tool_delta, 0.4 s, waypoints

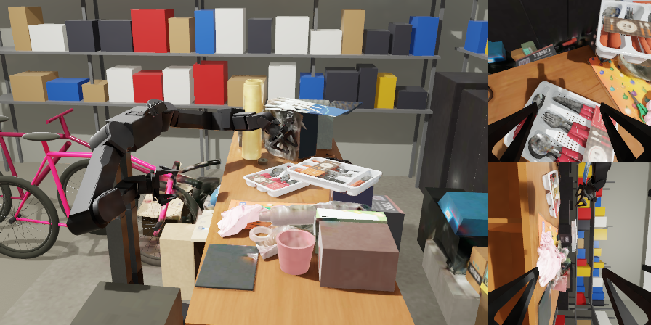R -258 662 1578, 97 1 26, 1 -100 0, 99. L 204 615 1869, 67 66 -34, -45 0 -89, 99. Base. Camera 794, 0 34 94, 100 0 0

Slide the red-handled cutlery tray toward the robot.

R500500500500500500500 L492429635503475495500 B500500500
